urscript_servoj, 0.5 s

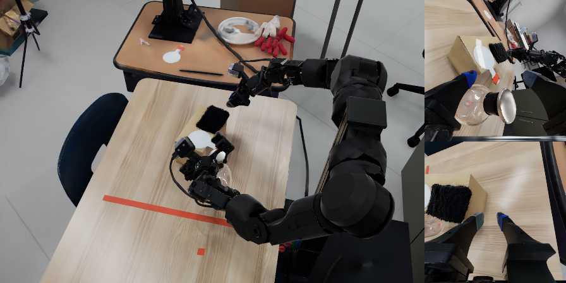R joints 8 51 -12 45 62 31 -23, 314 -394 94, 68 14 -72, -6 -97 -24, 24. L joints -39 5 48 36 -65 -33 30, 334 -162 150, 17 -93 -34, -61 -37 70, 92. Camera 161 551 1076, 14 -61 -78, -98 -22 0
servoj([0.1390, 0.8878, -0.2039, 0.7934, 1.0765, 0.5442, -0.3953]) # right
rq_move(187) # right
servoj([-0.6787, 0.0847, 0.8371, 0.6313, -1.1430, -0.5731, 0.5161]) # left
rq_move(0) # left

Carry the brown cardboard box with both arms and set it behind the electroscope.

servoj([0.1329, 0.8364, -0.2141, 0.8118, 1.0248, 0.4954, -0.3003]) # right
rq_move(190) # right
servoj([-0.6829, 0.1057, 0.8507, 0.5817, -1.1283, -0.5612, 0.4632]) # left
